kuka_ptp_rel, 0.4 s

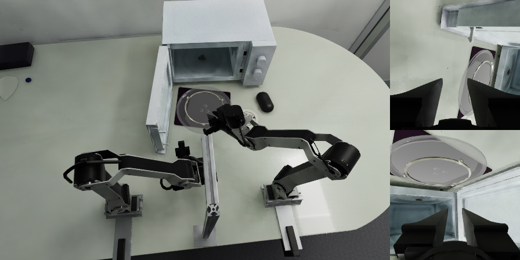R joints 42 79 28 21 10 8, 298 -61 127, 74 43 -51, -49 87 3, 23. L joints -83 91 44 -39 -49 4, 161 59 87, 75 4 -66, 66 6 75, 36. Camera -187 34 916, 47 -3 -88, -8 -100 -1

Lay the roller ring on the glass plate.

END
